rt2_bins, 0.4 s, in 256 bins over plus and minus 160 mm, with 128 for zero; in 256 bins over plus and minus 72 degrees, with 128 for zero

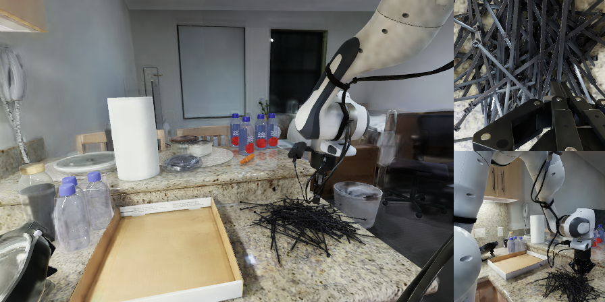R 520 -153 58, 6 4 -100, 65 -76 0, 4. Camera 14 425 408, 87 -43 -24, -45 -89 -2

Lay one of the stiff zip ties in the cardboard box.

0 128 143 151 128 128 128 255
